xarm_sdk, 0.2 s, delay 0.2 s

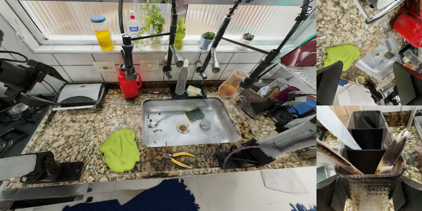R 249 -591 107, 99 2 -10, 1 -100 -9, 64. L 235 349 251, 39 -17 -90, 80 -42 43, 87. Camera -83 0 561, 60 -7 -79, -7 -100 3
right.set_servo_cartesian([249.2, -590.8, 106.8, -138.0, -82.1, -41.3])
right.set_gripper_position(625)
left.set_servo_cartesian([234.8, 349.5, 251.0, 154.7, -1.7, 63.1])
left.set_gripper_position(845)

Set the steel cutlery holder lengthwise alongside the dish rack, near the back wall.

right.set_servo_cartesian([287.5, -638.5, 122.8, -180.2, -86.4, -6.9])
right.set_gripper_position(228)
left.set_servo_cartesian([235.0, 349.5, 251.1, 154.6, -1.8, 63.1])
left.set_gripper_position(847)
